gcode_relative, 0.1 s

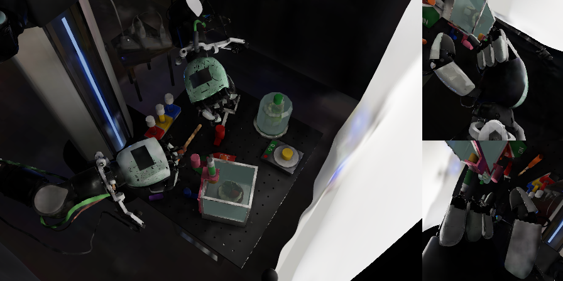R 453 -191 216, -34 63 -70, -56 -73 -39, 31, tips 42 102 68, 45 44 74, 24 75 5, 38 75 -8, 53 71 -22. L 463 0 223, 4 -12 -99, 72 -68 11, 34, tips 21 -103 76, 22 -42 77, 16 -73 12, 32 -74 0, 49 -73 -10. Camera 724 -396 902, -28 41 -87, 82 57 0

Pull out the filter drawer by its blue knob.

T1 G91 G1 X-4.0 Y0.1 Z-3.6 A-1.7 B-3.1 C2.3 S37.6
T2 G91 G1 X-2.4 Y14.6 Z-1.4 A-2.4 B2.3 C1.7 S40.6
